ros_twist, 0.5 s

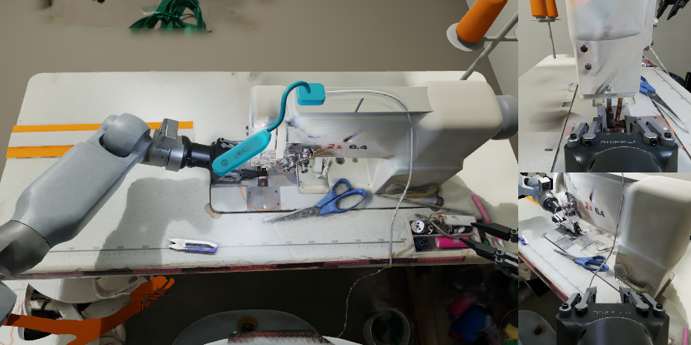R 241 -375 167, 58 53 -62, 67 -74 0, 36. L 442 -35 28, -5 -94 -34, -100 5 -1, 34. Camera 99 26 756, 41 -6 -91, -5 -100 5

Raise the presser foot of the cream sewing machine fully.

right_twist: {linear: {x: 0.000, y: 0.000, z: 0.000}, angular: {x: 0.00, y: 0.00, z: 0.00}}
right_gripper: {position: 0.036}
left_twist: {linear: {x: 0.002, y: 0.007, z: 0.001}, angular: {x: 0.00, y: 0.01, z: 0.01}}
left_gripper: {position: 0.050}
